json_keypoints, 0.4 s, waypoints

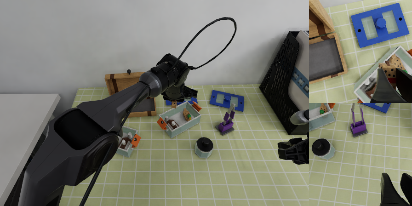R 225 -279 164, 57 5 -82, 9 -100 0, 21. L 451 -18 110, 42 -10 -90, -23 -97 1, 17. Camera 13 42 567, 67 2 -74, 0 -100 -3
{"right": {"points": [156.1, -285.1, 261.9, 222.9, -258.3, 163.7, 226.7, -299.1, 163.7]}, "left": {"points": [401.3, -5.2, 218.0, 447.0, -35.9, 109.7, 455.5, 0.5, 109.4]}}

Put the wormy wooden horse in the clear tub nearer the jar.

{"right": {"points": [156.2, -285.0, 261.8, 222.9, -258.2, 163.6, 226.6, -299.2, 163.6]}, "left": {"points": [392.6, -20.3, 202.5, 437.4, -47.8, 93.4, 445.0, -16.4, 93.4]}}
